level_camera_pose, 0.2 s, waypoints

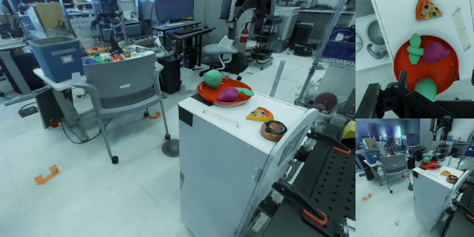R 171 97 487, 5 100 -4, -87 2 -49, 88. Camera 687, -1 59 81, 100 2 0
R543524372505600496413502451088

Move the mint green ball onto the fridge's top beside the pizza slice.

R536534386507600497413504450088
